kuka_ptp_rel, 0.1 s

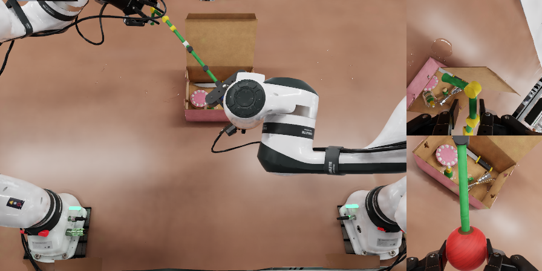R joints 44 -9 25 -132 -20 121 45, 237 -102 252, 34 -14 -93, 53 -79 31, 53. L joints -15 4 -9 -115 -50 133 -33, 555 164 335, 11 -67 -74, 59 -55 59, 32. Camera -121 20 1020, 37 1 -93, -1 -100 -1

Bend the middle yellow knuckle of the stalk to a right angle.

R: GRIP(13.1)
L: PTP_REL {A1 0.06, A2 0.00, A3 -0.08, A4 0.00, A5 0.00, A6 -0.02, A7 0.00}
L: GRIP(32.0)
